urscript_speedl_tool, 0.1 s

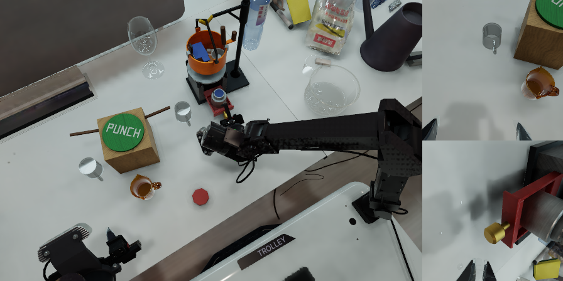R 67 713 338, -4 71 70, -32 -68 66, 0. L -227 564 11, -40 64 66, 86 0 52, 59. Camera 771, 0 93 37, 100 -1 0

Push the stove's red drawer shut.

speedl(in_tool([-0.002, -0.022, 0.076, 0.01, 0.10, 0.15]), a=5) # right
rq_move(255) # right
speedl(in_tool([0.000, 0.000, 0.000, 0.00, 0.00, 0.00]), a=5) # left
rq_move(76) # left
